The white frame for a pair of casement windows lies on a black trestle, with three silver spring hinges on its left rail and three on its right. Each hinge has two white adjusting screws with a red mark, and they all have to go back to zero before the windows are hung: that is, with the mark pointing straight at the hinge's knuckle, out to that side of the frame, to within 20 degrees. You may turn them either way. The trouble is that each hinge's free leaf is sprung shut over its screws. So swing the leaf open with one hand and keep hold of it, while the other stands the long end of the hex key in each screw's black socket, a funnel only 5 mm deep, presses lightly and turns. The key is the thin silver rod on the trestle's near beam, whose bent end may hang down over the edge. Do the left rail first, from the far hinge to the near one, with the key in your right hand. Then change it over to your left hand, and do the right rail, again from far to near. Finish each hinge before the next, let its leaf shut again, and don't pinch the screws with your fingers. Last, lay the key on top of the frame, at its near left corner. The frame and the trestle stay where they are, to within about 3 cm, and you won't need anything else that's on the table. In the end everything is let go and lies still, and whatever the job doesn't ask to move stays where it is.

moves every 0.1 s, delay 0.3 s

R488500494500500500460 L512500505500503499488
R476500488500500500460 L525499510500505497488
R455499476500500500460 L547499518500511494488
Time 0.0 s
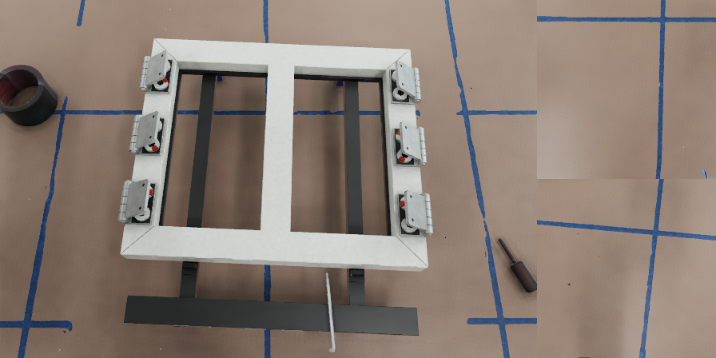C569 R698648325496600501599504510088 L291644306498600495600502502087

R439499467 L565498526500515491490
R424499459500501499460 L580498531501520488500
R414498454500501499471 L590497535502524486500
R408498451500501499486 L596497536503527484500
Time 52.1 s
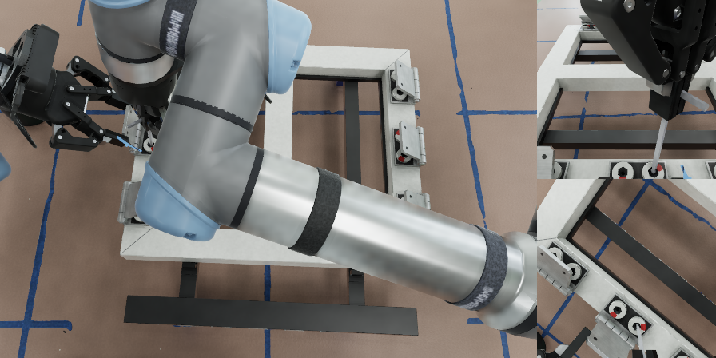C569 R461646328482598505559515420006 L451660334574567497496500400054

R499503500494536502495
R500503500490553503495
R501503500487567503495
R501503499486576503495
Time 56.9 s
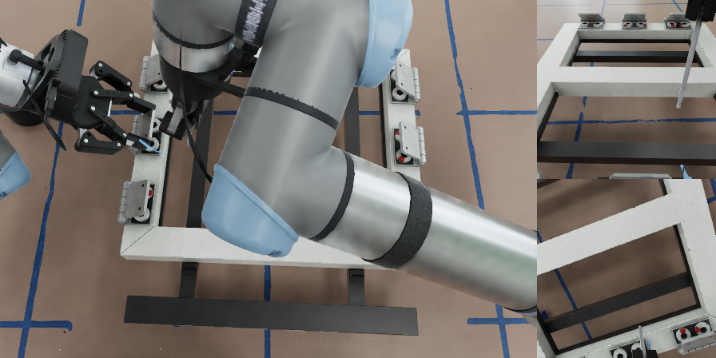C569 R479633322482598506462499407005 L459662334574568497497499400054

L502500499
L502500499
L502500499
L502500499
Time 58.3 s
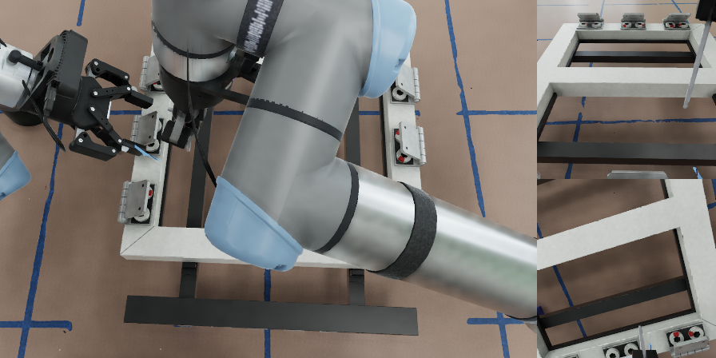C569 R479633320482598506467500405005 L459662333574568497497499400075

R499500473502486499495 L488489423
R499500473502486499495 L495496411
R499500474502487499495 L502501426
R500500475502487500495 L508506443
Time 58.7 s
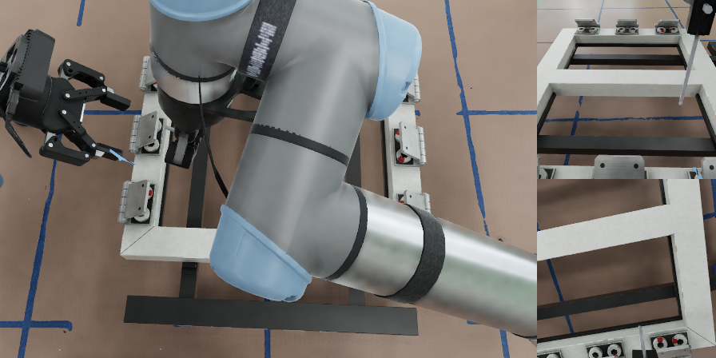C569 R479633314482598505477501403005 L452656329574567497497499400076

R500500480502490500495 L517513464
R500500483501491500495 L524520479
R500500489501494500495 L526522489
R500500493500496500495 L526522494
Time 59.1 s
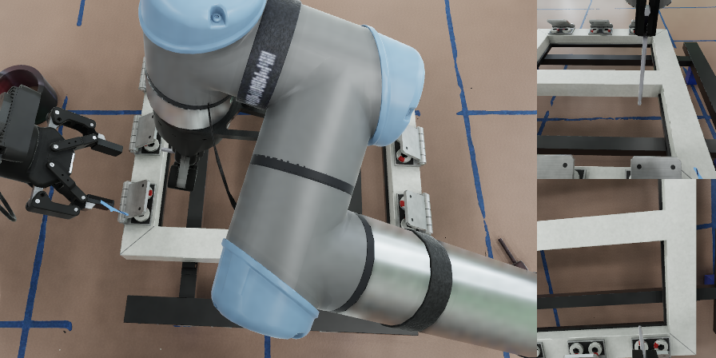C569 R478633307482598505489503401005 L452656309574567497497499400076

R500500496 L519517498
L513511499
L507506500
L504502500
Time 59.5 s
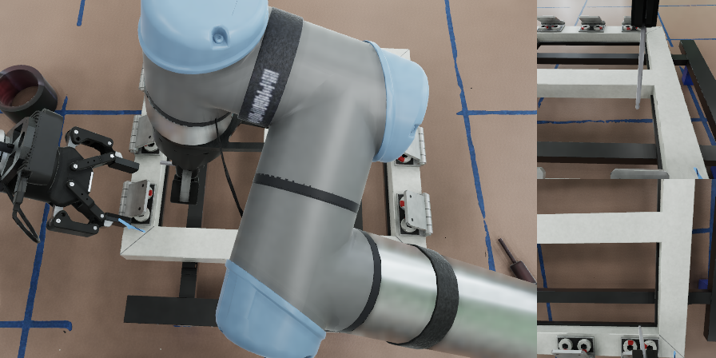C569 R478633304481598505495504400005 L456660305574567497497499400076

L502501500
hold
hold
hold
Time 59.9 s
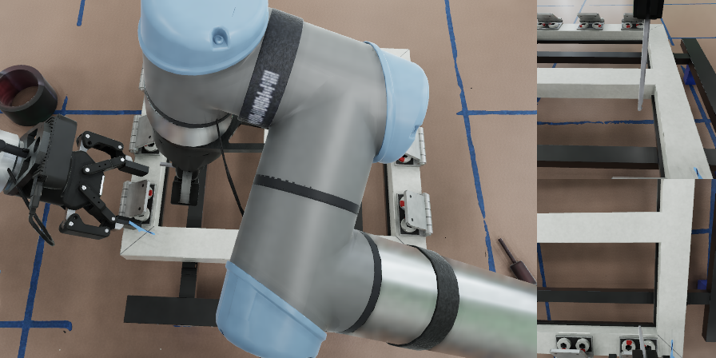C569 R478633303481598504496503400005 L459663305574567497497499400076

hold
L499499500501500500460
L499499500501500500460
L499498500501500500460
hold
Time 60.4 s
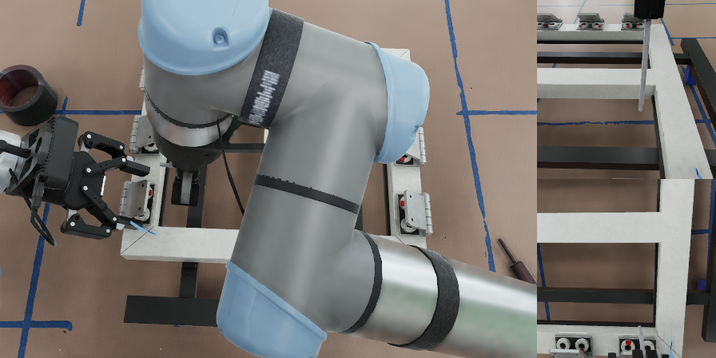C569 R478633303481598504496503400005 L460663305574567497497499400076

L496496499500500500460
L493493500500500500460
R496502502502492499495 L487490500500500500460
R491503504504484499495 L482488501500501500460
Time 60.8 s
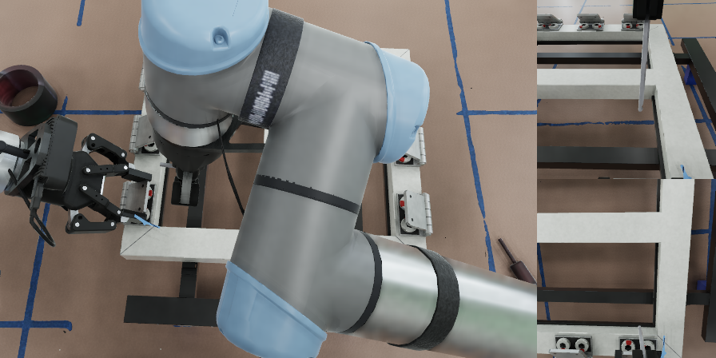C569 R478633303481598504496503400005 L460663305574567498497500400054

R483506507506469498495 L477489501
R474507509508457498495 L473492501
R468509511510446498495 L475495501
R464510512512438498495 L477498501
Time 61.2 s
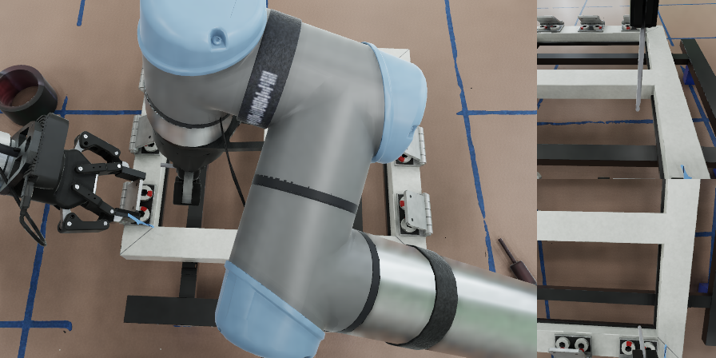C569 R478633304482598504499504400005 L458661304574567498497500400055

R462513511512434498495 L484500501
R462515511513431497495 L489501500
R466518508512434497495 L494501500
R470521506512437497495 L496501500
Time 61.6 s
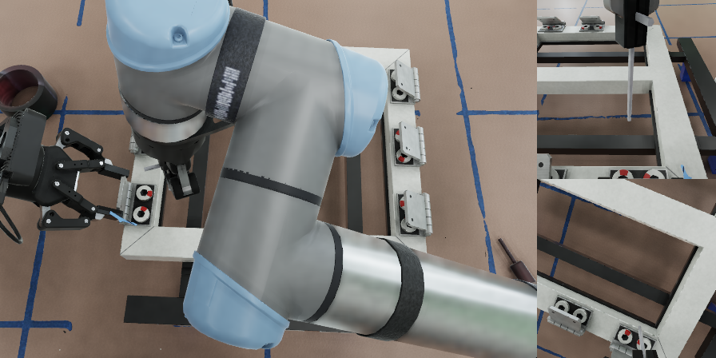C569 R472636306482598504541512410005 L452659305574567498496500400054

R477520503510447498495 L497501500
R483518501508457499495 L498501500
R489512500505471499495 L498501500
R492507500503482500495
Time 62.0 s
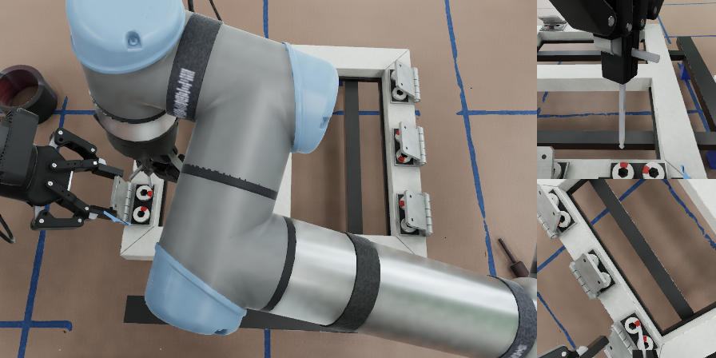C569 R464640309482598504582517446005 L450659305574567498496501400054

R495503500502490500495
R496501500501495500495
R497499499
R497499499
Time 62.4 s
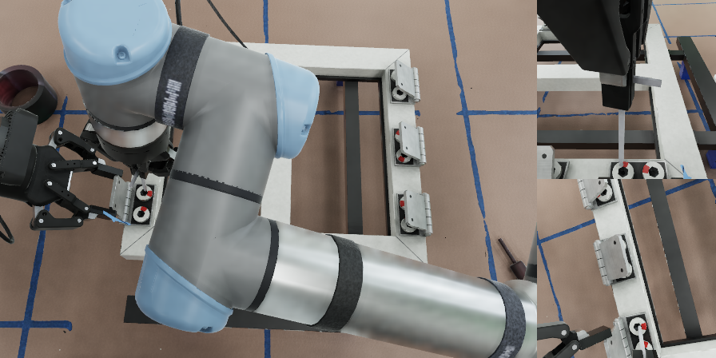C569 R461644309482598504594518471005 L450659305574567498496501400054

R498498499
hold
hold
hold
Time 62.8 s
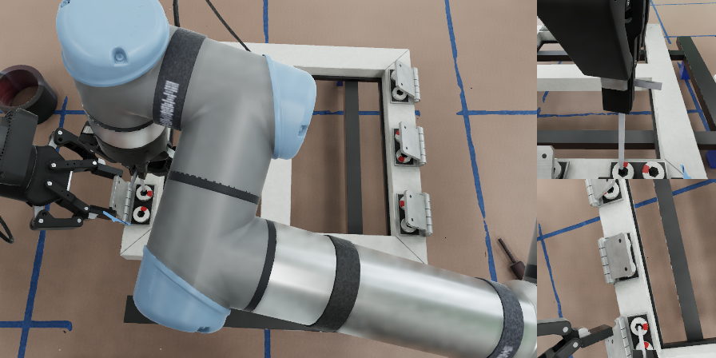C569 R460645309482598504595519475005 L450659305574567498496501400054

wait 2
R501501500501497500495
R501503500501494500495
R501505499502491500495
R501507499502489499495
R502508499502489499495
R502508499502492499495
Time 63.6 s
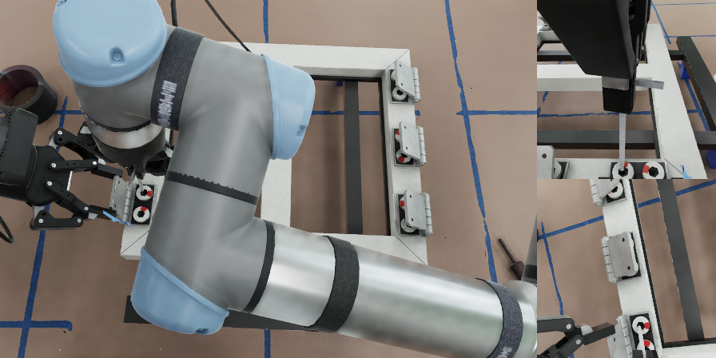C569 R460644309482598505595519477005 L450659305574567498496501400054

R501509500501494499495
R501510500501497500495
R501510501
R501509501
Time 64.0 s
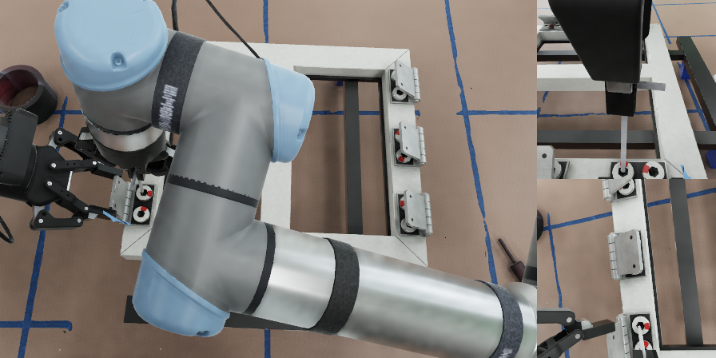C569 R460645308482598505597519486005 L450659305574567498496501400054

R501509500
R501508500
R502508499498508500495
R502507499496516500495
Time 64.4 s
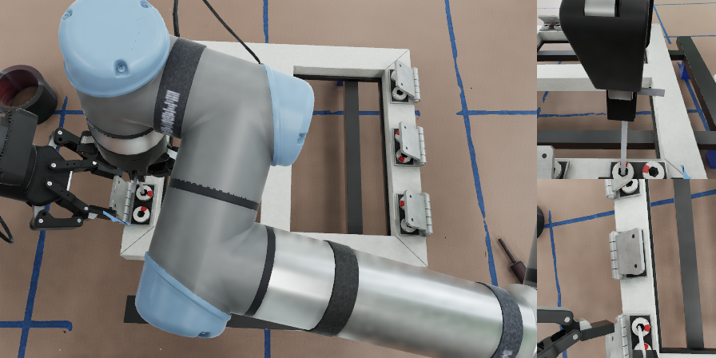C569 R459646308481598505597519488005 L450659305574567498496501400054

R502506499492536501495
R502505499489554502495
R503505499486568502495
R503505499485578503495
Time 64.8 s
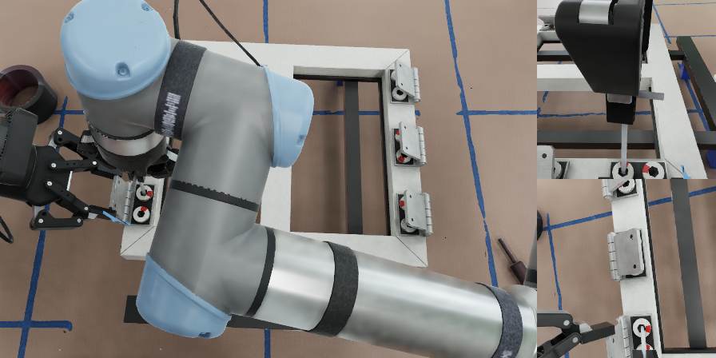C569 R459647308481598505597520485006 L450659305574567498496501400054

R503504499484583503495
R502504499483585503495
R502504499483586504495
R502503499483587504495
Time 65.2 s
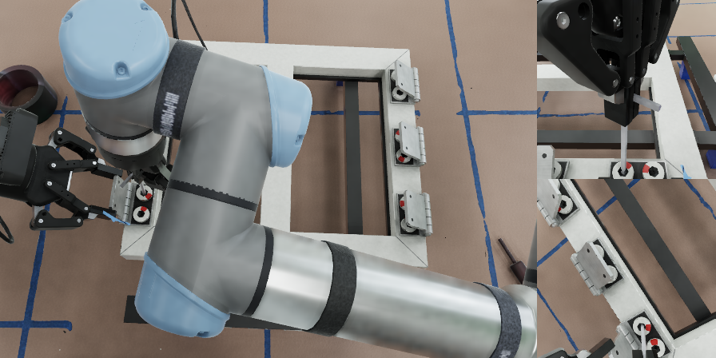C569 R459647308481598505580518442006 L450659305574567498496501400054

R502503500483588504495
R502503500483589504495
R502503501483590504495
R502503501483591504495
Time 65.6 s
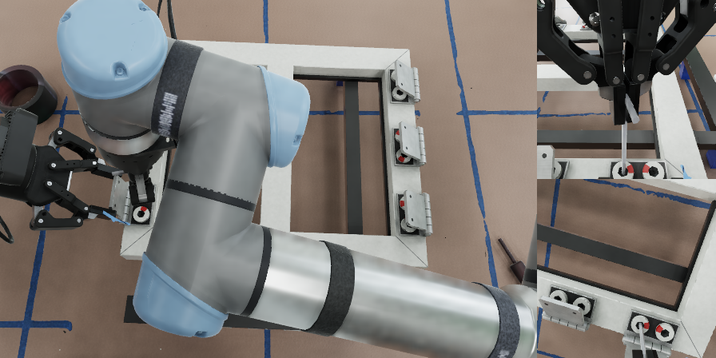C569 R460647308481598505515508401005 L450659305574567498496501400054

R502503501482592504495
R502502501482593504495
R502502501482593504495
R501502501482594504495
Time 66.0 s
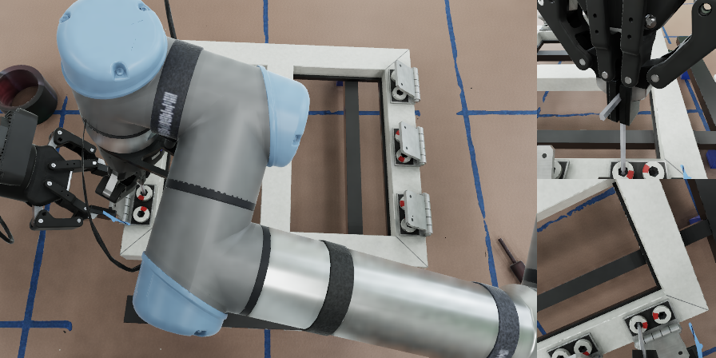C569 R460647308481598505455496411005 L450659305574567498496501400054

R501502501486574503495
R501502501489554502495
R501502501493535501495
R501502500496519500495
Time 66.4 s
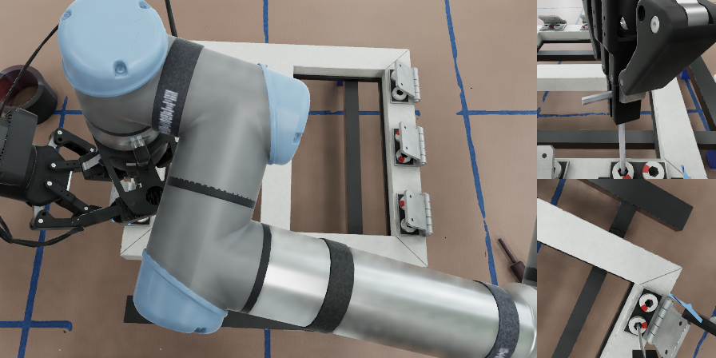C569 R460647308481598505409484462005 L450659305574567498496501400054

R502502500498509500495
R502502500499504500495
R502502500
R502502500
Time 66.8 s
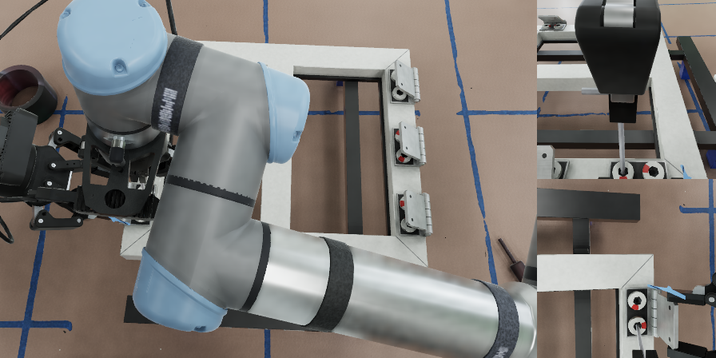C569 R460647308481598505402481506005 L450659305574567498496501400054

R502502500
R502502501
R501502501
R501502501
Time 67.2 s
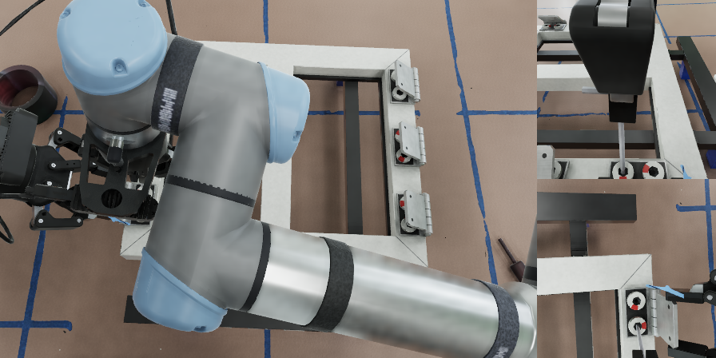C569 R460647308481598505402481509005 L450659305574567498496501400054

R501502501
R502496500
R503490500
R503489495501496499495
R501489491501492499495
R499492483503486499495
R498496476504480499495
R497498475504480499495
R498501477503481499495
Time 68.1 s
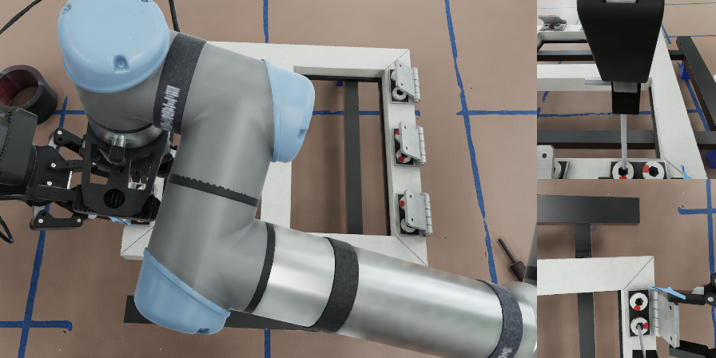C569 R461645307482598504402481506005 L450659305574567498496501400054

R499502484502487499495
R499502490501491499495
R499501495501495500495
R500501497
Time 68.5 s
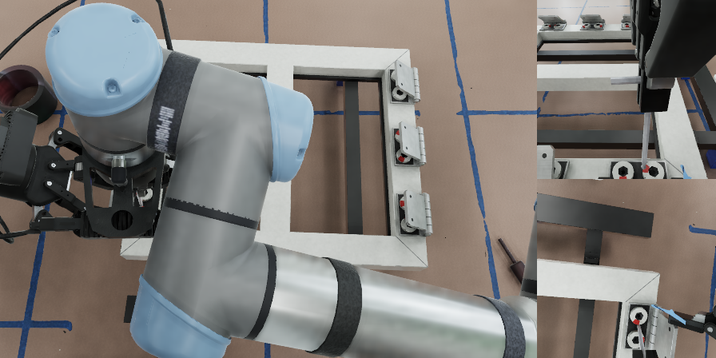C569 R460645302482598505402482492005 L450659305574567498496501400054

hold
hold
hold
hold
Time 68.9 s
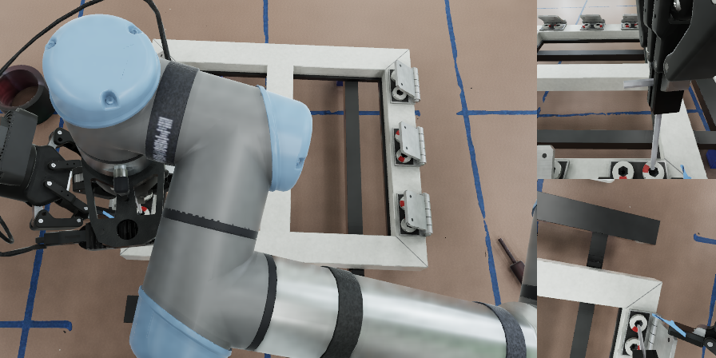C569 R460645300482598504403483485005 L450659305574567498496501400054

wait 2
R500501500
R500502500
R499504500
R499505500
R499507500
R499507500
R499507500
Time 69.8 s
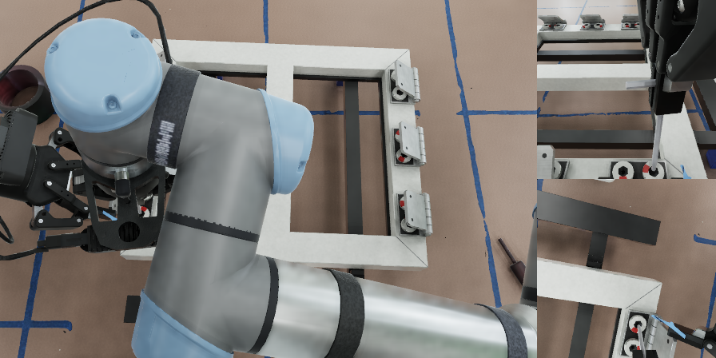C569 R460645299481598504403482484005 L450659305574567498496501400054

R500506500
R500506500
R500505500501492499495
R500504500503484498495
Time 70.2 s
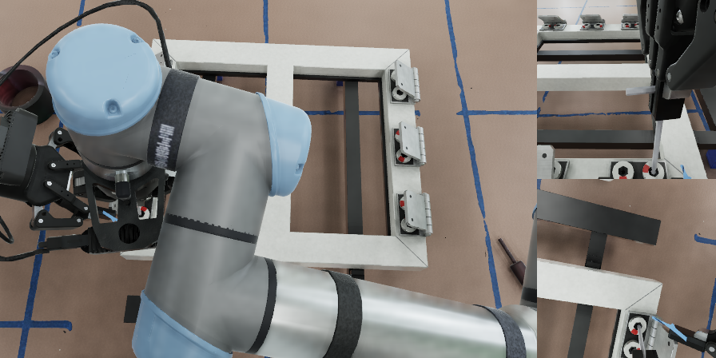C569 R460647299481598504403482484005 L450659305574567498496501400054

R500503500507464497495
R501503500510447497495
R501503499512433496495
R501502499514424496495
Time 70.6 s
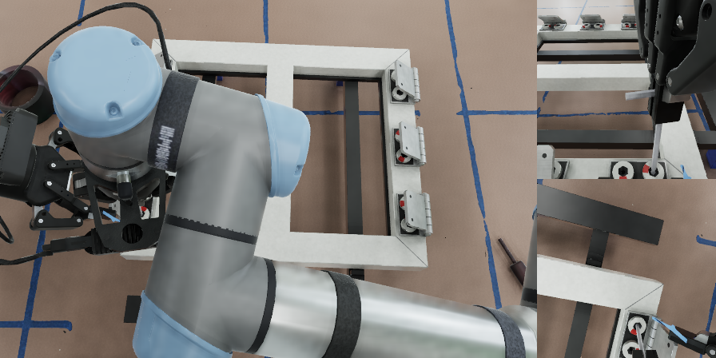C569 R459647299481598505404482478005 L450659305574567498496501400054

R501502499515419495495
R501502499515417495495
R501502499515416495495
R502502499515416495495
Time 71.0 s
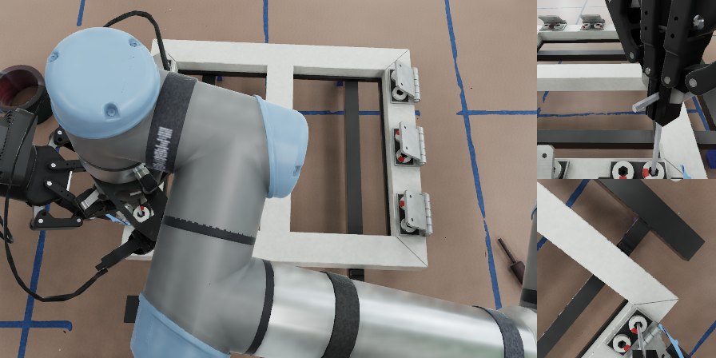C569 R459647300481598505427489433005 L450659305574567498496501400054

R502501499515415495495
R502501499515415496495
R502501499512435497495
R501501499508455498495
